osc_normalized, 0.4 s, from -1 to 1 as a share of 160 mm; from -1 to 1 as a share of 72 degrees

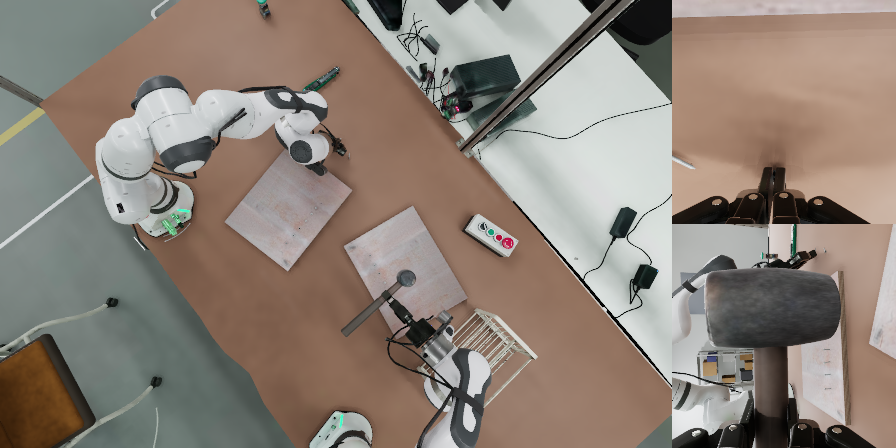R 385 -199 252, -6 96 -26, 4 -26 -97, 27. L 620 329 15, 49 11 -87, -22 98 0, 5. Camera 325 -31 1357, 7 9 -99, 78 -62 0

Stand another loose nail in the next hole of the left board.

[0.000, 0.000, 0.000, 0.000, 0.000, 0.000, 1.00, -0.015, -0.002, 0.073, -0.007, 0.007, 0.000, 1.00]
